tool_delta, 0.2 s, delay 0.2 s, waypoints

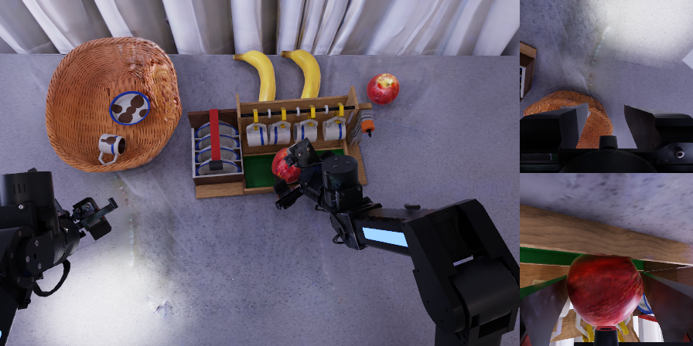R 77 762 344, -48 57 67, -82 -1 -58, 72. L -283 602 161, -15 91 38, -84 8 -54, 46. Camera 804, 1 92 40, 100 -1 0

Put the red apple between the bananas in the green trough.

R500499499500500500511 L500500500500500500501
